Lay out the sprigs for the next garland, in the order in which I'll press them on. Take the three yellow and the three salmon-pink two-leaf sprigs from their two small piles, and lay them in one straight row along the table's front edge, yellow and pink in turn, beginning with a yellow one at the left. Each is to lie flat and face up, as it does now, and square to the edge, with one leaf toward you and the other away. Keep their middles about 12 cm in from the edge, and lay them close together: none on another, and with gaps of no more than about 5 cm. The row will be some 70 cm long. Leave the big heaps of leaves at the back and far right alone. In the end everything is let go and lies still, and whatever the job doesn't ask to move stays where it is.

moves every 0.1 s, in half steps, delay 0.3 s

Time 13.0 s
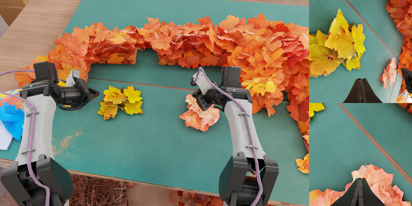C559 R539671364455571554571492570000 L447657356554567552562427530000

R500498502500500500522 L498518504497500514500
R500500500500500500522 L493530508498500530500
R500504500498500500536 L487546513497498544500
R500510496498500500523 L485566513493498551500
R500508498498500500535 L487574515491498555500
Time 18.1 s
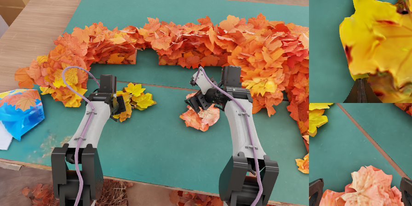C559 R539671364455571554571492570088 L459690358493589545595493530000

L492392506508498498500
L489372509511498487514
L482366505512500475508
L472388498513500459510
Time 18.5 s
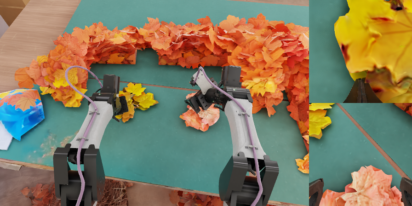C559 R539671364455571554571492570088 L459686358493589544595493530003

L464408496515500449505
L468430496514502443514
L478446497514504441510
L490450503516508439515
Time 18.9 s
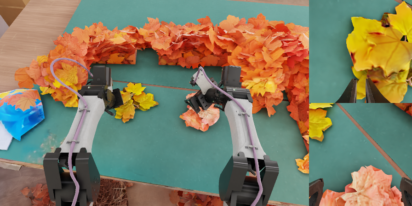C559 R539671364455571554571492570088 L453676359506588548592477531016

L494448504518508441510
L502448506517508455505
L504456504515506457510
L504462504514506461510
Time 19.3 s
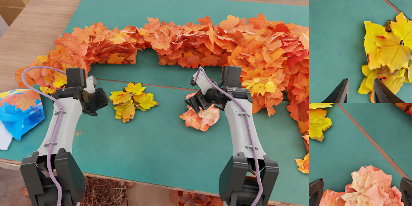C559 R539671364455571554571492570088 L448675358525583550584456531032

L500464504512506461506
L500468504512506467500
L494474504510504467507
L494480504510504467507
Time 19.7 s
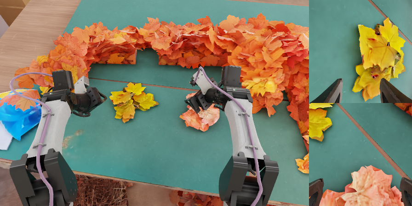C559 R539671364455571554571492570088 L446672358539575554576441528042

L494488502508506465500
L498490502506506472500
L502488502505504480500
L506480506507504486500
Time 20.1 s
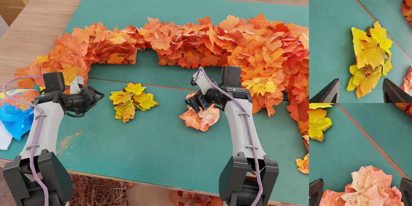C559 R539671364455571554571492570088 L444670358548568556568431525048

L508472507507504490500
L506474506507504492500
L504476506505502492500
L502480504506502494500
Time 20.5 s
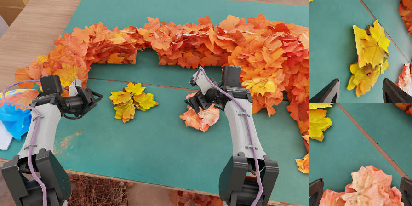C559 R539671364455571554571492570088 L444671358552565556564427525048

L500484504
L498490502
L496494502
L496496500
